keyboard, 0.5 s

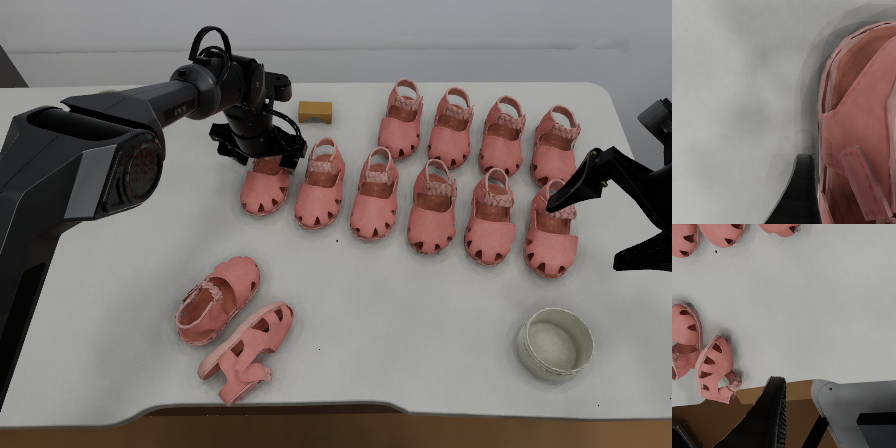R 273 485 286, -47 88 9, 78 46 -43, 96. L -108 670 522, 8 98 20, 97 -3 -26, 73. Camera 712, 0 86 52, 100 0 0

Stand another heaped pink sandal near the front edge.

L> a16 r40 s51 k2 q12 l1 z5
